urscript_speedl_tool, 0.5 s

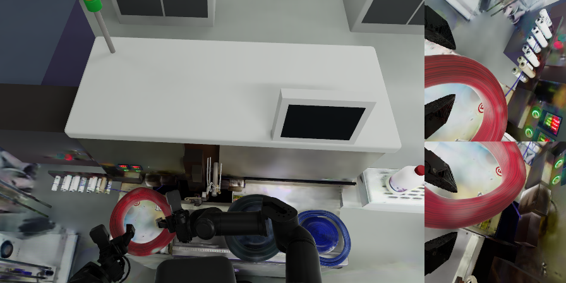R -184 1237 302, -33 87 37, 92 19 35, 72. L -396 1240 249, -22 73 65, 90 -10 42, 80. Camera 1342, 0 88 47, 100 1 0

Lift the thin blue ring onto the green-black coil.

speedl(in_tool([0.023, -0.013, -0.116, -0.01, 0.00, 0.02]), a=5) # right
rq_move(61) # right
speedl(in_tool([0.054, 0.006, -0.097, -0.05, -0.05, -0.01]), a=5) # left
rq_move(40) # left
